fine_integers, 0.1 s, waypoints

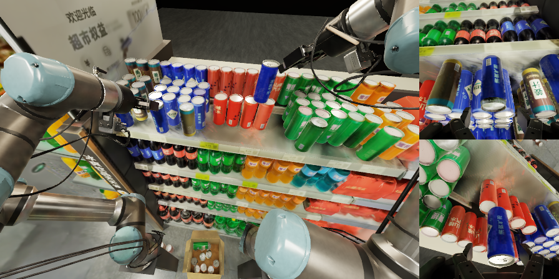R 422 -203 295, 55 35 -76, -53 85 1, 73. L 350 250 175, 73 -12 -67, 16 99 0, 72. Camera -79 5 502, 67 4 -75, 8 -100 2
42236,-20303,29537,-6701,23572,2623,7328,35022,25007,17501,1890,22975,-777,7220

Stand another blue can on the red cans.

40573,-24682,25702,-3534,24750,1476,7311,34989,24958,17539,1891,22933,-811,7260
